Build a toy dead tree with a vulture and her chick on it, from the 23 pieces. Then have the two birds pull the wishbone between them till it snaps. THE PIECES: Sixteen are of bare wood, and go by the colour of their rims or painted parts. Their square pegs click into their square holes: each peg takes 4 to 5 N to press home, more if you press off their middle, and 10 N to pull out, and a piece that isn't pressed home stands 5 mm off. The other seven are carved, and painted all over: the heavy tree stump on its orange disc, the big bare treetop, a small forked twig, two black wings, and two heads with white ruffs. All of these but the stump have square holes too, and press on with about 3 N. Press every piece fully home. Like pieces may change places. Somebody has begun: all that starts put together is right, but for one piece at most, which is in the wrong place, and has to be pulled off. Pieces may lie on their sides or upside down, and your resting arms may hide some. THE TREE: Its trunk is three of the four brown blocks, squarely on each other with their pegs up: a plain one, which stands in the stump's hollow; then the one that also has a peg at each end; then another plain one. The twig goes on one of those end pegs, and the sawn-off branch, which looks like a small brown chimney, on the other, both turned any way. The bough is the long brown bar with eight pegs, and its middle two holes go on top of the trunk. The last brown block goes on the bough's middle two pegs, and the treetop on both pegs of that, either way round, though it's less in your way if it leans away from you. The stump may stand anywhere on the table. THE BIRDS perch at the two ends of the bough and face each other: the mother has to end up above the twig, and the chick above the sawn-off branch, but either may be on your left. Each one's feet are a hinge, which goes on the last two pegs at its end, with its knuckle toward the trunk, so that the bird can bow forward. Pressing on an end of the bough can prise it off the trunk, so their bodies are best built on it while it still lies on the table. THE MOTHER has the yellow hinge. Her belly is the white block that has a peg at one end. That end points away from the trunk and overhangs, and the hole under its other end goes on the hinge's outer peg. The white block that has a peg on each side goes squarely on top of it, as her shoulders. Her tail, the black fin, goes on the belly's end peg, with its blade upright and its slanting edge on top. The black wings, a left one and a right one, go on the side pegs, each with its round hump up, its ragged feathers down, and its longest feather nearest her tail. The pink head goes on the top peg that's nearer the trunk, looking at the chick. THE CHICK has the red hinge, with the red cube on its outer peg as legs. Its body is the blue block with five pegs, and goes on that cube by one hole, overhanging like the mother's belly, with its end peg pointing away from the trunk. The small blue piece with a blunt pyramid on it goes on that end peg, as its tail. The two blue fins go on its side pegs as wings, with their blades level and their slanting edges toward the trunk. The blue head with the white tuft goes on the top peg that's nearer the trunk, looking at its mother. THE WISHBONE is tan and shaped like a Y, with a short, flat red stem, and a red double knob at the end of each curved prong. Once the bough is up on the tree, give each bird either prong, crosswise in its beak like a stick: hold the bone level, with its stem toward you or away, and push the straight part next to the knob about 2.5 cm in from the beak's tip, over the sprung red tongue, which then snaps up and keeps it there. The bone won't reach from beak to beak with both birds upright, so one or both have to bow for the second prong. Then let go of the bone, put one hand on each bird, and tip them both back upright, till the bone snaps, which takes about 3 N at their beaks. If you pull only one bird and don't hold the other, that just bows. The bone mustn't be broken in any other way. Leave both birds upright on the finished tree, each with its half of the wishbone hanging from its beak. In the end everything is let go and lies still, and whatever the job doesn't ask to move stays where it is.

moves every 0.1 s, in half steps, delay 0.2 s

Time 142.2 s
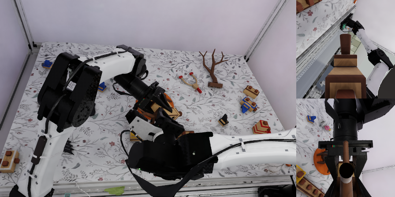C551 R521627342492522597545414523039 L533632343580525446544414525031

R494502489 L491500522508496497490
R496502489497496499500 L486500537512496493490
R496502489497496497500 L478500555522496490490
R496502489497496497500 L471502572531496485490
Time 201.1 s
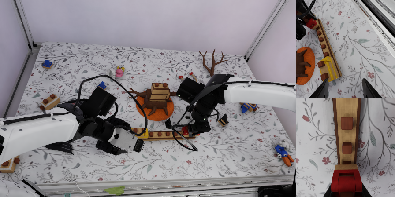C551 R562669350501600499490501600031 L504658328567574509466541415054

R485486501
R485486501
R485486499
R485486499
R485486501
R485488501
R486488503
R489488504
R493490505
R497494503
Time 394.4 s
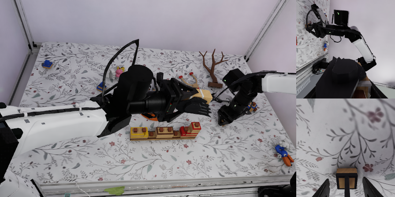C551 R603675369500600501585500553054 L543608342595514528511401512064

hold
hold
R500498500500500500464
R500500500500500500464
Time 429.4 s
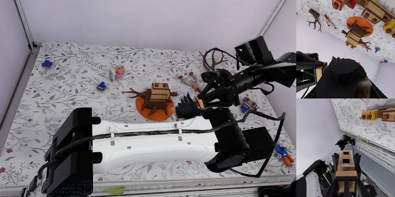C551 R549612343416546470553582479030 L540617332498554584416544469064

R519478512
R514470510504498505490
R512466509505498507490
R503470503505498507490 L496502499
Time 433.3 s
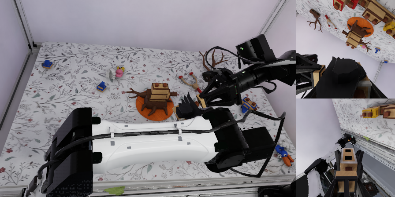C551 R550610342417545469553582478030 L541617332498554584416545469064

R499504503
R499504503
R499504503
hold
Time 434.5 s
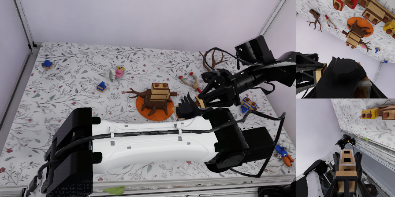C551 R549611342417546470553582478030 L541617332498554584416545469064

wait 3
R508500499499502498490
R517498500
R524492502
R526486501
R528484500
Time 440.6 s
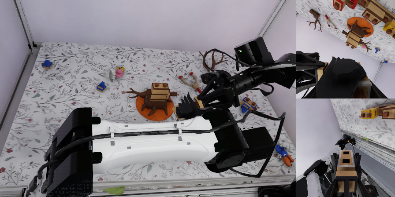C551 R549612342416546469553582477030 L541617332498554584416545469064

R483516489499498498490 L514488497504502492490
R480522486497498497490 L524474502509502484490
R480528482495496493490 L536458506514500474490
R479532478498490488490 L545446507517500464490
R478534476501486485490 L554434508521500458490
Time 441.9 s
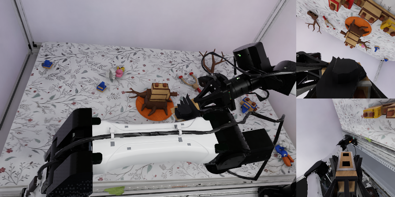C551 R546614341415543470551583475030 L539617331497554584414541470064

R503524478498498490490 L553448504518502462490
R507516485498500490490 L546460502514502469490
R509512490499500492490 L537468503512502474490
R508510493499500492490 L532472505509500478490
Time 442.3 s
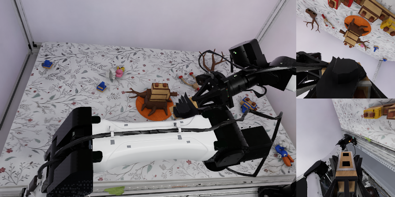C551 R545614342416544468552582476030 L539617332496554584415542468064

R512506498501502491490 L527478503508500482490
R517502500501502491490 L524484502507500485490
R520498501503504490490 L520488501504502488490
R522494503504504492490 L515492501503502490490
R523490504505504492490 L511496500502500495490
R521490505505504492490 L509496501
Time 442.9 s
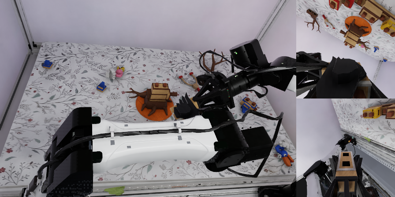C551 R546614342416544469552582476030 L539617332496555584415543469064

R519490506503502497490 L506496500
R519490506499500504490 L504496501
R515492505501500502490 L504496501
R511492502502500499490 L504496501
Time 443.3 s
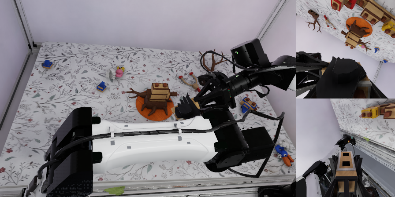C551 R547613342417546469553581476030 L540617332497555584415544469064

R511494502 L503496501
R511492502 L503496501
R511494502 L503496501
R511494502 L503496501
R511494502 L503496501
R511492502
R511494502 L503496501
R511494502
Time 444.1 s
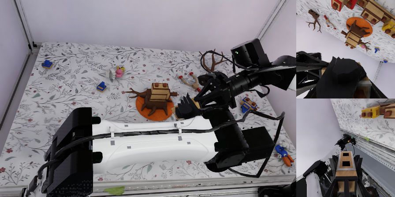C551 R547613342417545469553581476030 L540617332498554584416544469064

R508494504
R506496504
R504496505 L495498504
R501496504 L494500502
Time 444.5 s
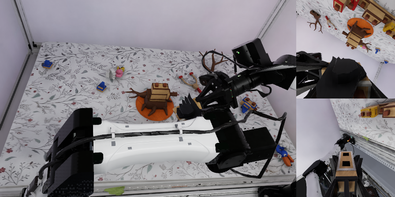C551 R548613341417546468554581477030 L541617331499554584416545470064

R501498504 L494500502
R501498504 L494500502
R499498504 L494500502
L494500500
L496502499
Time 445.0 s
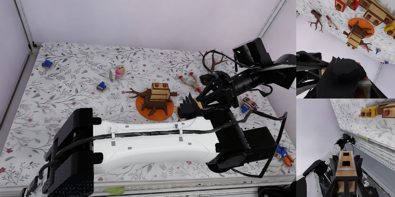C551 R548613341417546468554581477030 L542617332499554584416546470064

R499500503500500500524 L496502499
R500500500500500500524 L496502499
R500500500500500500519 L496502499
R493496492 L502508495494504500490
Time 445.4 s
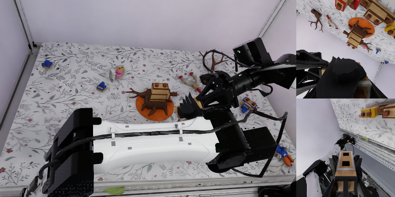C551 R549613342417546469554581477043 L541616332498553585416546470064

R500490494 L505510496494504500490
R510486498 L505510496494504500490
R529476504 L504510494494504500490
R544466509 L504510494494504500490
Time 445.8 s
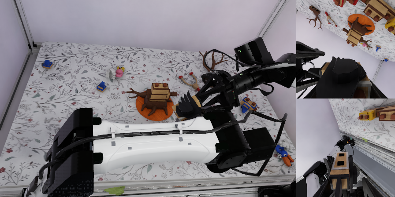C551 R550613343417547470554581477053 L540616332497551586416545470064

R550450507499494504500 L504510494494504500490
R551438499498492507500 L505508496496502499490
R538440488496490508500 L502506499493498494490
R529448481492488507500 L497504503494494489490
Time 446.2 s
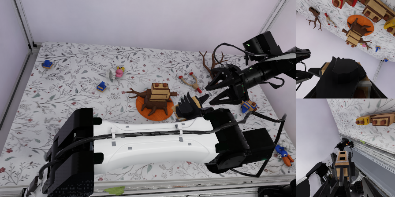C551 R557609348417549474555580476053 L540617332497552585416544470064

R513466476491488505500 L491508510493488481490
R500480477489488506500 L485510516491480476490
R491494480489490506500 L479516523490470466490
R486498486490492508500 L476520528487464458490
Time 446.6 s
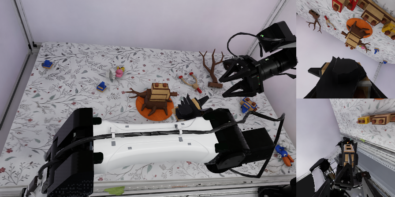C551 R563602349417550475555581479053 L540618332498555583417545467064

R485494488493492509500 L473524525486460456490
R485494488493492509500 L472524523485458454490
R486494490492494507500 L473522520485458452490
R488496491496496506500 L473524519485456452490
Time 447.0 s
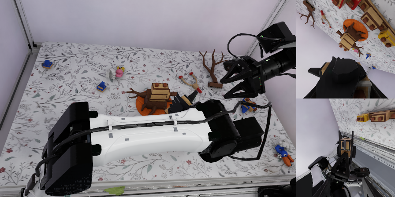C551 R564602348417549473555580478053 L537621335494560579431555453064

R491494493 L473524519485454452490
R494494496 L475522518487454452490
R497496499 L476524515487454454490
L475524513487452454490
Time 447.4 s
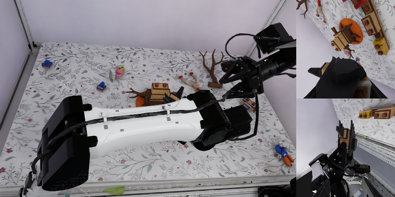C551 R563602347417546470554581477053 L532624339491567574453562438064

L477522513487452454490
L477522513488450455490
L477522513488450455490
L479522512489450457490
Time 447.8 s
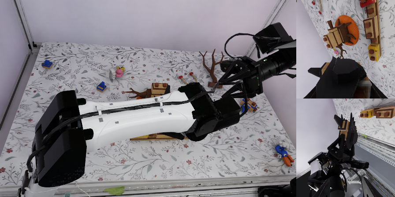C551 R562601347417546469553582477053 L528627341490573568479565427064

L478524510487448458490
L477522508487448458490
L477522508487448460490
L477522506487448460490
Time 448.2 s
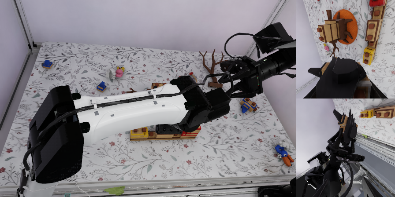C551 R562601347416546469553582477053 L524630343488578561506562422064

L479520506490446461490
L481520505490446461490
R500504500 L480520503488446462490
R500506500 L480520503489446464490
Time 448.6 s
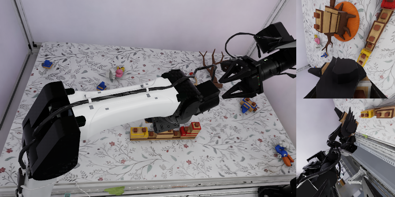C551 R562601347416546470553582477053 L520633344488583554534555423064

R501506502 L480520503489444464490
R501506502 L482520502489444464490
L484520502490444466490
L484520502488444466490
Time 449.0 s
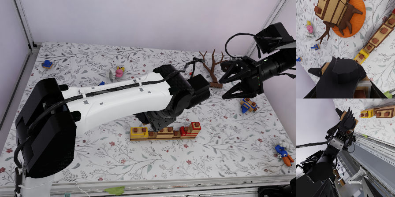C551 R562601347416546469553582477053 L516635345488587547558545432064

L484518502488442466490
L483518500488442466490
L482518498488442468490
L483518495488442468490
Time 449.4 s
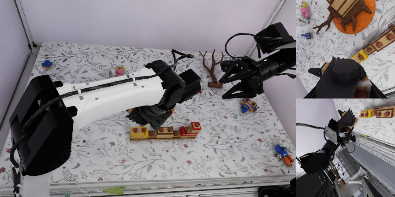C551 R562601347416546470553582477053 L513638346489591540579532447064

L486518497487442471490
L484520497487442471490
L486520497487442471490
L483522495486442473490
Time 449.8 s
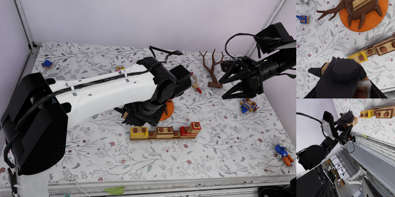C551 R562601347417546470553581477053 L510639346492594534593520468064

L488518496486444473490
L490518497487444475490
L494524496488456479490
L498526494492466484490
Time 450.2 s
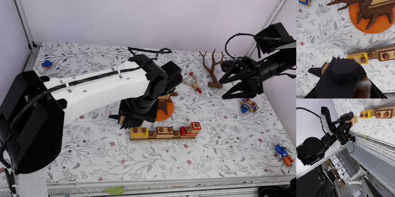C551 R562601347417546470553581477053 L506642347494596527599508491064

L502528495493476488490
L505518496495484491490
L506516500497488492490
L504516501498492494490
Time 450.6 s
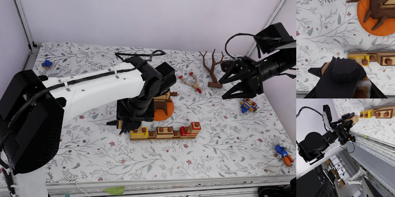C551 R562601347417546470553581477053 L505645346496597523600503505064

L504518499496492495490
L504516499496494495490
L504512501496494495490
L503514501497494497490
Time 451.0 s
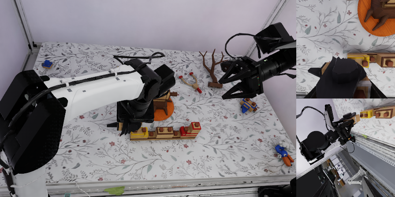C551 R562601347417546470553581477053 L505647346497597523600502507064

L502512499497494497490
L502512499497494497490
L502510499497494497490
L502508499497494497490
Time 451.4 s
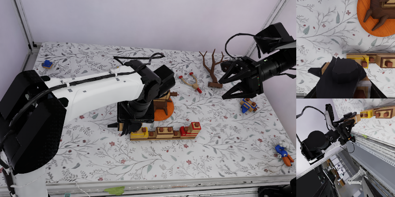C551 R562601347417546470553581477053 L505648346497597524600501507064

L502508499497494497490
L499508498495494498490
L499508498496496499490
L499506498
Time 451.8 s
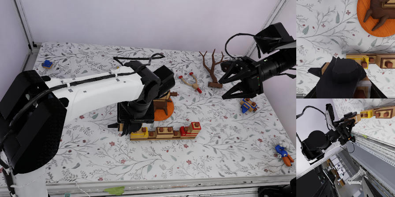C551 R562601347417546470553581477053 L505648346498597524600500508064

L499506498
L499506498
L500504500
L500504500
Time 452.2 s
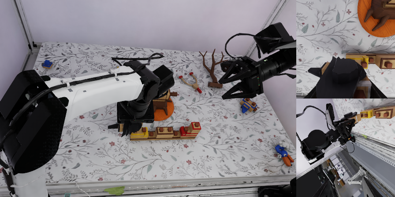C551 R562601347417546470553582477053 L505648346498597523600499510064

L500504500
L500504500
hold
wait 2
L500496500
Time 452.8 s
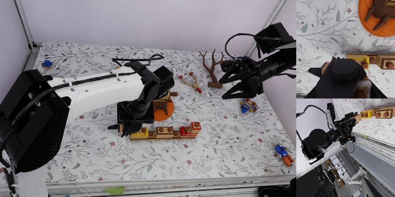C551 R562601347417546470553582477053 L505649346498598522600500510064

L501496502
L501500502
L503502503
L501506502501502497490
L501510502
L501512502
L500512500
L500512500
L497514499
L497514499
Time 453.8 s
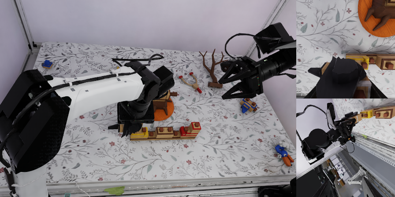C551 R562601347417546470553581477053 L506649346498598522600500510064

L497514499
L499510498
L503504501
hold
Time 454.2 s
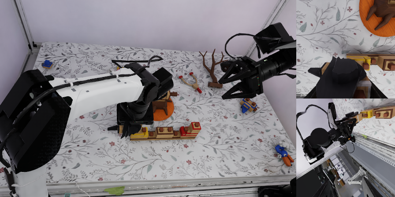C551 R562601347417546470553581477053 L505651346498598522600500510064

hold
L499500498
L497502499
hold
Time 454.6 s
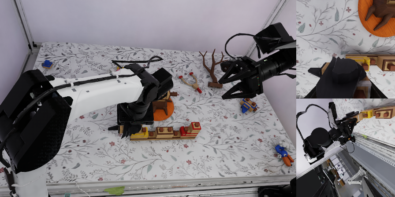C551 R562601347417546470553581477053 L506651346498598522600499509064

hold
L497502499
L497504499
L497506499
L499508498
L499508498
L500506500
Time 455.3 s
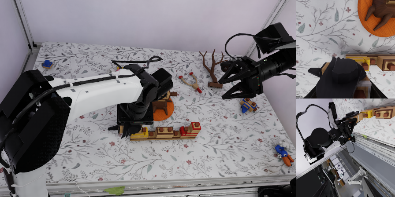C551 R562601347417546470553581477053 L505651346499597522600499509064

hold
hold
hold
L499512496497500503490
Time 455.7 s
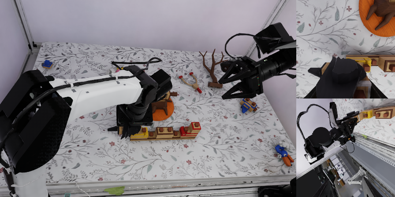C551 R562601347417546470553581477053 L505652346499597522600499509064

L497524492495500504490
L491534486490502508490
L484540480487502511490
L482546468488498515490
L479552459491496516490
L484544468486496520490
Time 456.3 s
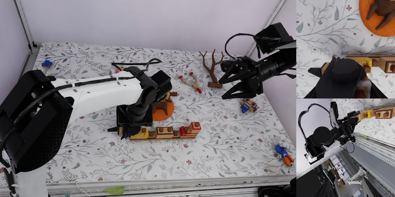C551 R562601347417546470553581477053 L505654346498598522600500509064

L485542478479496525490
L479542484473502519490
L475544484469508509490
L468548471477506502490
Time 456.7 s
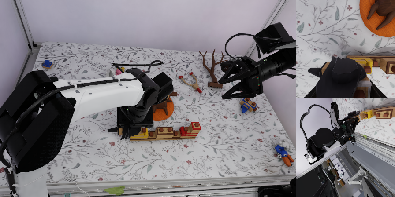C551 R562601347417546470553581477053 L505654346496597522600502509064

L470550464485506499490
L477548461489504510490
L483544466486500520490
L492530477490498519490
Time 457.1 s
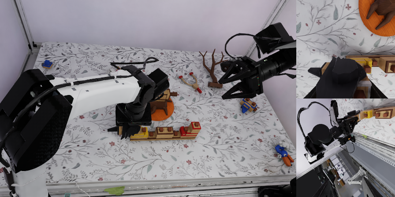C551 R562601347417546470553581477053 L505654346502598521600497508064

L498518488494498513490
L501502496501496508490
L506486500505496507490
L503486501501496502490
